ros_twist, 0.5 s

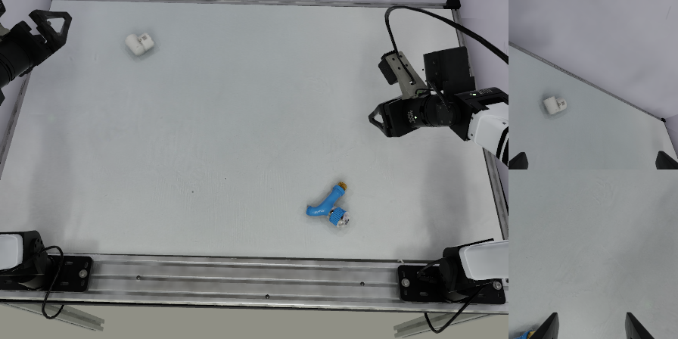R 318 -274 144, 45 39 -80, 51 -85 -14, 48. L 395 365 281, 90 -30 -33, -2 -77 64, 94. Camera -172 -21 901, 43 1 -90, 3 -100 1

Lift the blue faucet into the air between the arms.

right_twist: {linear: {x: -0.104, y: 0.049, z: -0.036}, angular: {x: -0.49, y: -0.06, z: 1.48}}
right_gripper: {position: 0.048}
left_twist: {linear: {x: 0.000, y: 0.000, z: 0.000}, angular: {x: 0.00, y: 0.00, z: 0.00}}
left_gripper: {position: 0.094}
